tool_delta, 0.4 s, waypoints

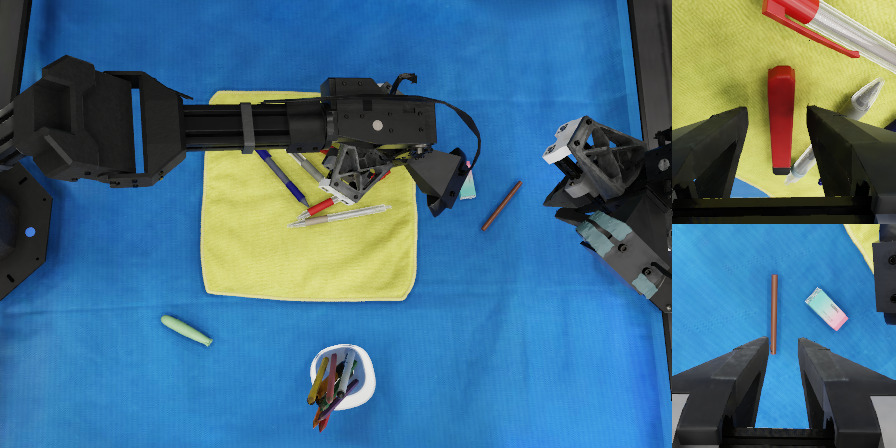R 254 624 161, -38 93 0, -75 -31 59, 15. L 18 766 276, -37 91 19, -46 0 -89, 31. Camera 791, 1 98 22, 100 -2 0

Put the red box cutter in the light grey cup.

R500500500500500500501 L499502507499499500501
